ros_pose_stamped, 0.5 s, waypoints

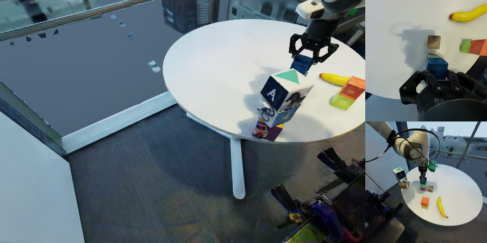R 551 -224 140, 0 -1 -100, -95 -31 0, 49. Camera 275 413 539, 56 -27 -78, -50 -86 -6
pose: {position: {x: 0.5513, y: -0.2243, z: 0.1402}, orientation: {x: 0.808, y: -0.589, z: 0.002, w: 0.002}}
gripper: {position: 0.0485}

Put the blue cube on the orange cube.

pose: {position: {x: 0.5111, y: -0.2555, z: 0.1643}, orientation: {x: 0.810, y: -0.586, z: -0.002, w: 0.000}}
gripper: {position: 0.0083}
